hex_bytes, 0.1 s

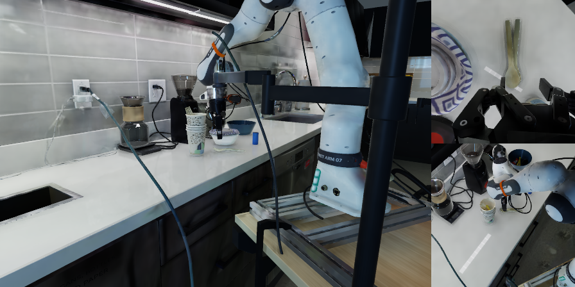R 19 264 1241, 7 99 -13, -4 -12 -99, 64. Camera 330, 0 23 97, 100 0 0

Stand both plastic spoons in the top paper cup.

7FE7FB81F80A8187FC46D
